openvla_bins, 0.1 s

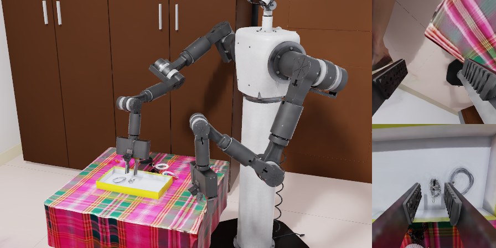R -233 201 1849, -9 99 13, -93 -13 36, 32. L 67 282 1525, 6 94 33, -38 -29 88, 80. Camera 878, 0 -94 -34

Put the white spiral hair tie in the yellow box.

129 125 128 128 128 127 231 128 128 128 128 128 128 255
